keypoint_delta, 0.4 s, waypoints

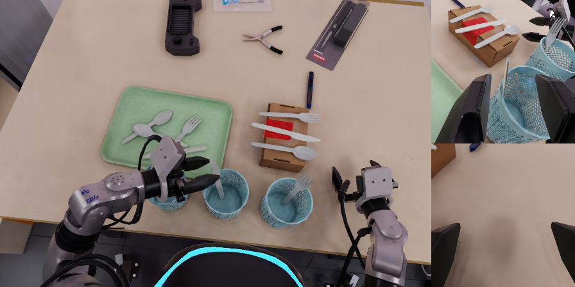R 321 632 202, -4 40 91, 98 -18 12, 82. L -12 527 164, 89 33 32, 43 -34 -83, 40. Camera 669, 0 92 38, 100 0 0

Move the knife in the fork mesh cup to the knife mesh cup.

L509505503497502508501498498
